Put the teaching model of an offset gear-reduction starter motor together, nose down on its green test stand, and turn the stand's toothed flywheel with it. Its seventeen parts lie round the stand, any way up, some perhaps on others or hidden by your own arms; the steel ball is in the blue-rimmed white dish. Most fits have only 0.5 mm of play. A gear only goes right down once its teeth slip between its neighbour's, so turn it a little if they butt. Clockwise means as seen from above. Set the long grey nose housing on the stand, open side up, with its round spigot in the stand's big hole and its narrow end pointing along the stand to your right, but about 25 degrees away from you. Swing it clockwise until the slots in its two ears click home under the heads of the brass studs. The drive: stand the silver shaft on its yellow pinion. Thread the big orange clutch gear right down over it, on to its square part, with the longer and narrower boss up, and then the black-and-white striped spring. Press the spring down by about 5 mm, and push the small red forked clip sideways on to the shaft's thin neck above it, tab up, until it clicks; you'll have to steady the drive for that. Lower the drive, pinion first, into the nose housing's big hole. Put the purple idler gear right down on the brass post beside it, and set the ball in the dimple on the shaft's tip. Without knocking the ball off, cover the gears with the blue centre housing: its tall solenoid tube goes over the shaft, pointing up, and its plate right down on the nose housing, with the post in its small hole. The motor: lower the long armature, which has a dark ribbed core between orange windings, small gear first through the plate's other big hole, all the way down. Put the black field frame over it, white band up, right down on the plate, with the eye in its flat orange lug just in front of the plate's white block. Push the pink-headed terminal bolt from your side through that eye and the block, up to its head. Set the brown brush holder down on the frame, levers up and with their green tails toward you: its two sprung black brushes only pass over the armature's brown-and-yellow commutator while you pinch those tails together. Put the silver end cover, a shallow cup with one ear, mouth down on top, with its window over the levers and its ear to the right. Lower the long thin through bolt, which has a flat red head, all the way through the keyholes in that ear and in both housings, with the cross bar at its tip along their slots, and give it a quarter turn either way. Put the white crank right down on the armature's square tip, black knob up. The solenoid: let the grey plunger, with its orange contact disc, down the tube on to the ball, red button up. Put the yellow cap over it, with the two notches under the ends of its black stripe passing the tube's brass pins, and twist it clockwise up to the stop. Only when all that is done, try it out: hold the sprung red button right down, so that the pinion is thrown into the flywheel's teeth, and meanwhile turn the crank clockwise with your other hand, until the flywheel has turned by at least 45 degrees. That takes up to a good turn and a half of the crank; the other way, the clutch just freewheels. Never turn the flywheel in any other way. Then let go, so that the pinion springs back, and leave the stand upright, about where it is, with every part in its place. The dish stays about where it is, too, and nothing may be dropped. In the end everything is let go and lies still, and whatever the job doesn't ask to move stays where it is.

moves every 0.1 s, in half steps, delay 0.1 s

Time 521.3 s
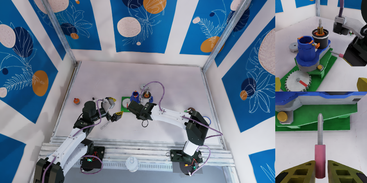C557 R515723352506588546600495497011 L478697352581524554555500417088

R466470510507496512490
R468470509507496512490
R468470509507496512490
R468470509507496512490
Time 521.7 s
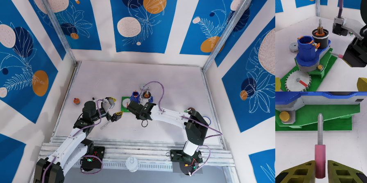C557 R514722352504588547600496499011 L478697352581524554555500417088

R472474509506498510490
R482484505504498506490
R494494502
hold
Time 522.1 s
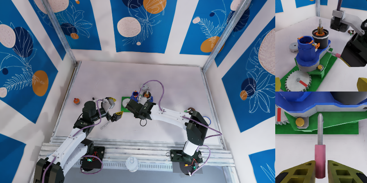C557 R510719353500587549600500500011 L478697352581524554555500417088

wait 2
R501500514
R501500526
R502500534498502500490
R502500534
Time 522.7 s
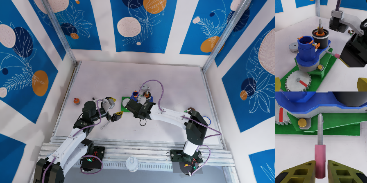C557 R509719354500587549600500501011 L478697352581524554555500417088

R505500532
R507500526
R505502526
R505502526
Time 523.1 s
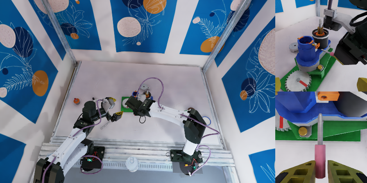C557 R509719357500587549600500501011 L478697352581524554555500417088

R505502528
R505500522
R505500518
R505500512
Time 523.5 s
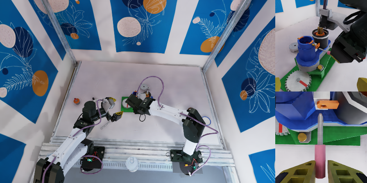C557 R509719360500587548600500501011 L478697352581524554555500417088

R504500510
R506502510
R506502510
R504502510
R502500506
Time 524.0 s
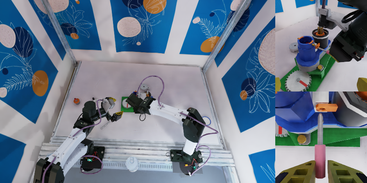C557 R510719361500588548600500501011 L478697352581524554555500417088

hold
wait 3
R500500506
R501500512
R501500516
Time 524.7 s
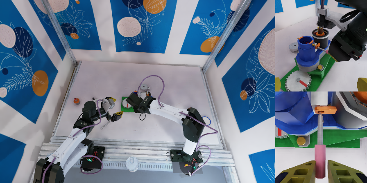C557 R510719362500588548600500500011 L478697352581524554555500417088

R501502516
R500502510
R500502504
hold
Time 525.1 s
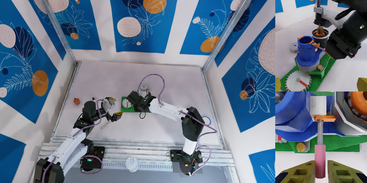C557 R510719364500588548600500500011 L478697352581524554555500417088

hold
hold
R500500510
R501500520
R501500518
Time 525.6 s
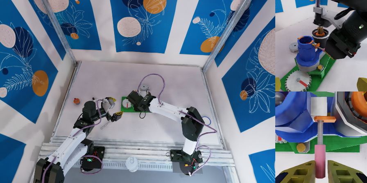C557 R510719365500588548600500500011 L478697352581524554555500417088

R501500520
R501500518
R501500520500500500490
R501500518
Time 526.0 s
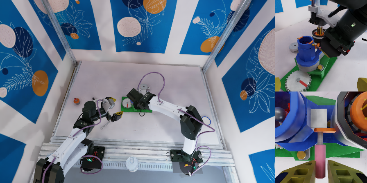C557 R510719368500588548600500500011 L478697352581524554555500417088

R501498518
R501498520502500500490
R501498516
R500498510
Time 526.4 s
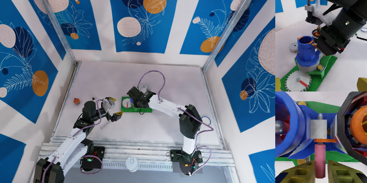C557 R510719371499588548600501500011 L478697352581524554555500417088

R500498506
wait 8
R500500502
R500502500
R500502500500500500518
R500502500500500500518
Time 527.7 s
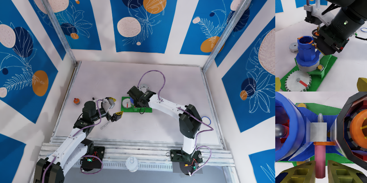C557 R510719371499588548600501500013 L478697352581524554555500417088

R502502500500500500515
R502502494
R502502492
R502504492
R502502492
R502502492
R502504494
R504504494
R504502494
R504502494
R504502496
R506504496
R506502496
R506502496
R506502496
R504502496
R504502496
R504502498
R504502498
hold
